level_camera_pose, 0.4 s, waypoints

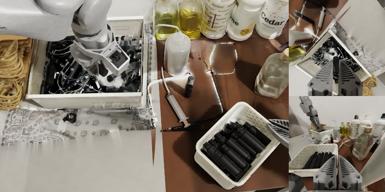R 327 794 303, -60 52 61, 73 6 68, 5. L -119 760 454, -5 98 18, -69 10 -72, 20. Camera 894, 0 90 44, 100 0 0
R582698326440552561573506568005 L470690364495598518431510428020

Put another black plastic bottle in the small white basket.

R582699325440553560573506568000 L502684342501598519432514428010
